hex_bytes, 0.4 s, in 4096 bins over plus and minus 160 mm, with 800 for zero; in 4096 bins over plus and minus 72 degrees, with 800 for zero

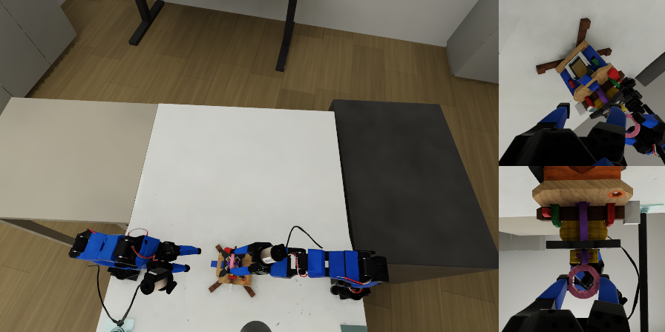R -20 653 95, -94 32 10, -11 -1 -99, 34. L -134 680 95, 72 68 -10, 56 -49 66, 45. Camera 824, 2 88 47, 100 -2 0

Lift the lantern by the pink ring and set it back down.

701804793800895800FFF800800800800800800989
